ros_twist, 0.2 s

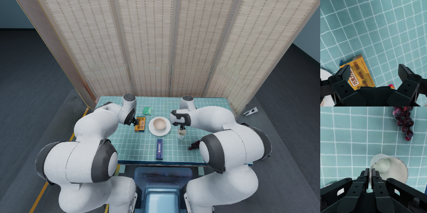R 448 -166 132, -9 0 -100, -100 -1 9, 5. L 462 251 185, 7 20 -98, 34 92 21, 84. Camera -74 3 1061, 62 1 -78, 1 -100 0

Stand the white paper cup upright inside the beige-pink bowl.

right_twist: {linear: {x: 0.082, y: 0.125, z: 0.073}, angular: {x: 0.00, y: 0.00, z: 0.00}}
right_gripper: {position: 0.000}
left_twist: {linear: {x: 0.000, y: 0.000, z: 0.000}, angular: {x: 0.00, y: 0.00, z: 0.00}}
left_gripper: {position: 0.085}
